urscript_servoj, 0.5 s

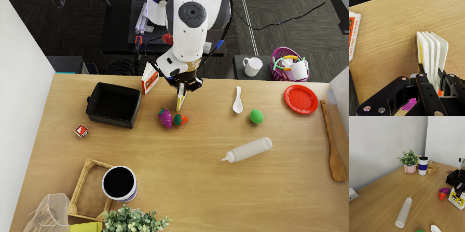R joints 19 8 -10 -141 3 150 22, 480 70 85, 1 0 -100, 30 96 1, 20. Camera 949 -1 828, -44 5 -90, 1 100 5
servoj([0.3246, 0.1450, -0.1744, -2.4592, 0.0581, 2.6123, 0.3775])
rq_move(198)

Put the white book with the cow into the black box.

servoj([0.2625, -0.0355, -0.2271, -2.3363, -0.0179, 2.2759, 0.3122])
rq_move(254)
